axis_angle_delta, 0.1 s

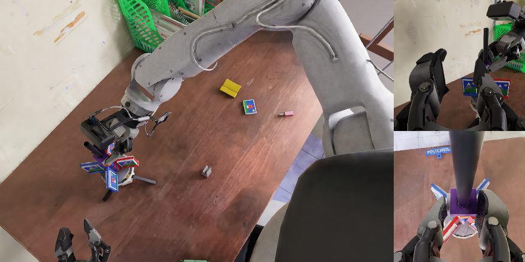R 512 -102 267, 33 81 -48, 93 -38 0, 37. L 458 59 350, 61 -74 28, -75 -65 -9, 31. Camera 229 -14 903, 12 -34 -93, -94 -34 0

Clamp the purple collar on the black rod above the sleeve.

right position: -0.1 0.0 -0.4; rotation: 0.52 -0.84 -0.11 0.1; gripper: 0.0
left position: 0.0 0.0 0.0; gripper: 3.2
